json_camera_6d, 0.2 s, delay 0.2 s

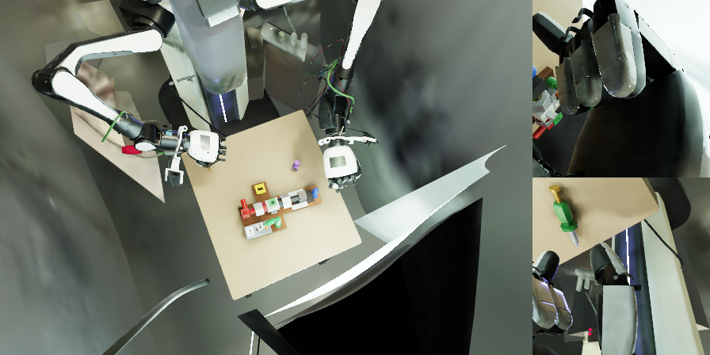R -186 -84 1480, 13 -36 93, -99 -13 8, 34, tips 43 103 66, 46 44 72, 22 75 5, 35 74 -9, 46 75 -28. L 226 1 1433, -29 46 84, 5 88 -47, 35, tips 38 -104 73, 39 -44 75, 22 -73 14, 36 -74 -2, 51 -73 -16. Camera 1452, 0 -28 -96
{"right": {"position": [-0.186, -0.084, 1.480], "rotation": [-0.092, 0.924, 0.370, -0.988, -0.132, 0.084], "gripper": 0.034, "thumb": [0.043, 0.103, 0.066], "index": [0.046, 0.044, 0.072], "middle": [0.022, 0.075, 0.005], "ring": [0.035, 0.074, -0.009], "little": [0.046, 0.075, -0.028]}, "left": {"position": [0.226, 0.001, 1.433], "rotation": [0.954, 0.097, 0.283, 0.050, 0.882, -0.469], "gripper": 0.035, "thumb": [0.038, -0.104, 0.073], "index": [0.039, -0.044, 0.075], "middle": [0.022, -0.073, 0.014], "ring": [0.036, -0.074, -0.002], "little": [0.051, -0.073, -0.016]}}

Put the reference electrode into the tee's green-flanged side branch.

{"right": {"position": [-0.181, -0.073, 1.493], "rotation": [-0.100, 0.925, 0.368, -0.990, -0.130, 0.059], "gripper": 0.032, "thumb": [0.043, 0.103, 0.066], "index": [0.046, 0.044, 0.072], "middle": [0.022, 0.075, 0.005], "ring": [0.035, 0.074, -0.009], "little": [0.046, 0.075, -0.028]}, "left": {"position": [0.226, 0.001, 1.433], "rotation": [0.954, 0.097, 0.283, 0.050, 0.882, -0.469], "gripper": 0.040, "thumb": [0.038, -0.104, 0.073], "index": [0.039, -0.044, 0.075], "middle": [0.022, -0.073, 0.014], "ring": [0.036, -0.074, -0.002], "little": [0.051, -0.073, -0.016]}}
